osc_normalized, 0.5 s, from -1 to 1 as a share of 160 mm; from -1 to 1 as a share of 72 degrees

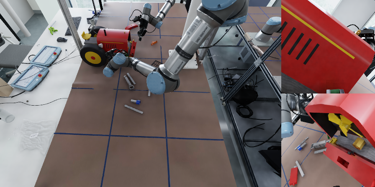R 423 -60 182, 21 79 -57, 57 -58 -58, 1. L 567 128 179, -22 -95 -21, -81 6 58, 17. Camera 375 1114 1009, 2 -56 -83, -100 -3 0

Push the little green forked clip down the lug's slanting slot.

[0.002, -0.001, 0.001, 0.000, 0.001, 0.002, 1.00, -0.003, -0.005, -0.004, -0.005, -0.003, 0.006, 0.99]
